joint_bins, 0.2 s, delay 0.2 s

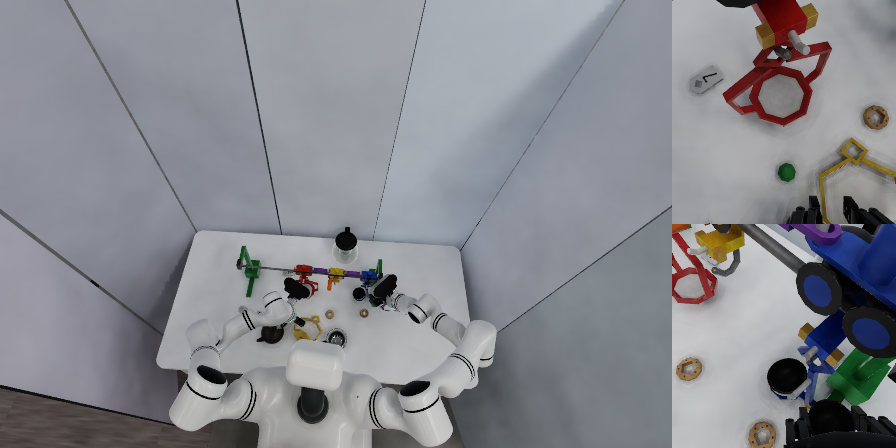R joints 38 77 -149 -77 62 23 1, 438 -197 85, 46 31 -83, 70 -70 13, 44. L joints -37 -108 124 90 146 83 -206, 326 101 69, 20 -11 -97, -50 -87 0, 22. Camera -103 -35 1409, 54 1 -84, 6 -100 3

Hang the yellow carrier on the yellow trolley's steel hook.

128 128 128 128 128 128 128 0 128 126 129 127 131 128 125 96
